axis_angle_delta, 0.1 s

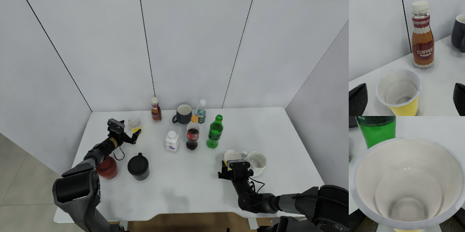R 277 -178 69, 88 3 -47, 5 -100 2, 58. L 453 287 125, 84 -41 -35, -48 -87 -14, 93. Camera -63 68 844, 63 0 -78, -2 -100 -2

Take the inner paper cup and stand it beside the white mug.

right position: 0.2 -0.5 -2.0; rotation: 0.37 0.15 -0.92 2.7; gripper: 5.6
left position: 0.6 1.8 -1.7; rotation: -0.90 0.42 -0.11 5.1; gripper: 9.4
